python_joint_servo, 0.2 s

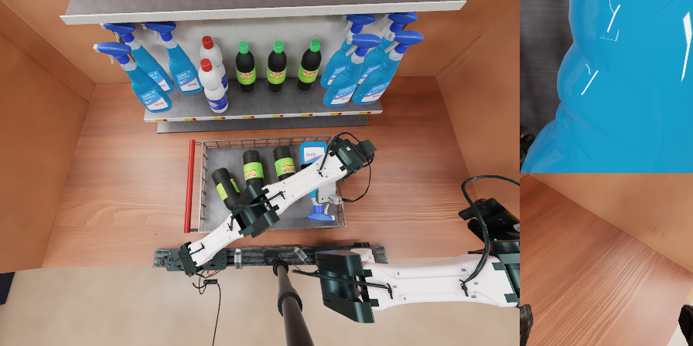R joints -86 53 63 -52 -28 -22, 98 -503 314, 51 -63 -58, -78 -62 -1, 93. L joints -62 145 143 -86 -12 113, 270 -161 104, 18 8 -98, -12 99 6, 85. Camera 64 27 792, 30 1 -95, -2 -100 -1
right.servo_j([-1.501, 0.921, 1.108, -0.905, -0.490, -0.378])
right.gripper.move(0.093)
left.servo_j([-1.074, 2.536, 2.493, -1.505, -0.210, 1.975])
left.gripper.move(0.085)

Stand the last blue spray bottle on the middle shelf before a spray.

left.servo_j([-1.075, 2.492, 2.493, -1.503, -0.216, 1.974])
left.gripper.move(0.045)
